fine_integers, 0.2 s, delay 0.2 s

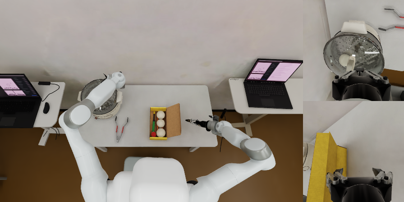R 499 -313 125, 37 60 -71, 1 -76 -65, 89. L 623 348 326, 14 47 -87, -98 -6 -19, 0. Camera 58 -16 1413, 43 1 -90, 3 -100 0
49860,-31306,12521,-23992,1611,-4624,8876,62319,34844,32647,-19865,17750,3015,0

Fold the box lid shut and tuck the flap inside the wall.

49876,-31320,12547,-23996,1611,-4635,8940,59479,30613,34173,-21770,16643,803,0
